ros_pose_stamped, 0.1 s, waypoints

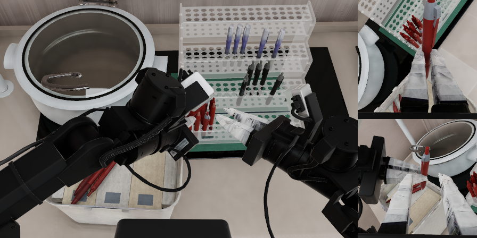R 330 -91 317, 63 77 -9, 64 -59 -50, 34. L 349 -27 280, 61 -48 -63, -74 -62 -25, 8. Camera -1 -4 854, 52 -1 -86, 0 -100 2
right_pose: {position: {x: 0.3297, y: -0.0909, z: 0.3172}, orientation: {x: -0.728, y: -0.130, z: -0.513, w: 0.436}}
right_gripper: {position: 0.0342}
left_pose: {position: {x: 0.3491, y: -0.0271, z: 0.2799}, orientation: {x: 0.795, y: -0.431, z: 0.422, w: 0.071}}
left_gripper: {position: 0.0084}

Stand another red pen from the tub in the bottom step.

right_pose: {position: {x: 0.3357, y: -0.0840, z: 0.3175}, orientation: {x: -0.727, y: -0.132, z: -0.513, w: 0.437}}
right_gripper: {position: 0.0259}
left_pose: {position: {x: 0.3474, y: -0.0278, z: 0.2811}, orientation: {x: 0.792, y: -0.437, z: 0.421, w: 0.072}}
left_gripper: {position: 0.0000}
